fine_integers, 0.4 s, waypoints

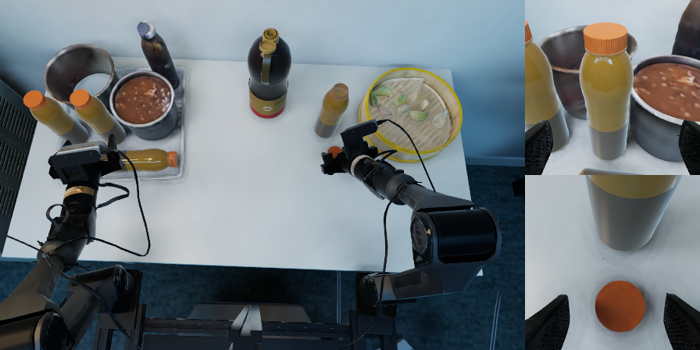R 342 -227 43, 59 21 -78, 36 -93 2, 68. L 299 353 178, 93 17 -32, 18 -98 -1, 88. Camera -8 -26 895, 32 -1 -95, 1 -100 1
34228,-22741,4334,-28230,-5274,-9924,6773,29873,35319,17772,-24515,-2099,-17633,8795

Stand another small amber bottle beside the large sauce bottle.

34575,-24404,8146,-29101,-3368,-10390,6768,29917,35861,19176,-23907,-2465,-18313,8726
